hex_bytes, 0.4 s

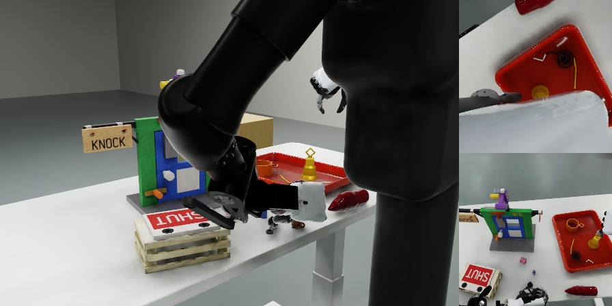R 270 178 1112, 0 100 0, -98 0 -18, 35, tips -29 103 192, -36 167 215, -42 112 160, -63 117 152, -84 123 145. L 148 375 853, -13 70 70, 98 0 18, 33, tips 22 117 189, 23 186 198, 32 129 148, 54 134 141, 75 138 136. Camera 391, 0 25 97, 100 0 0

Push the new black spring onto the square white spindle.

7F984284075095699995380080080080080080080080080080080080080080080086C8036B97E287989D90A800800800800800800800800800800800800800800800
